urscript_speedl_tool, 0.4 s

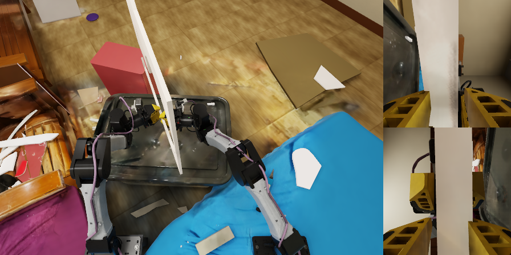R -140 757 451, -100 1 10, 0 100 -2, 35. L -163 757 492, 87 2 49, 1 -100 3, 35. Camera 878, -1 88 47, 100 1 0

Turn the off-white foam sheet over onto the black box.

speedl(in_tool([0.001, -0.004, 0.000, 0.00, 0.00, -0.01]), a=5) # right
rq_move(222) # right
speedl(in_tool([0.000, 0.000, 0.000, 0.00, 0.00, 0.00]), a=5) # left
rq_move(218) # left
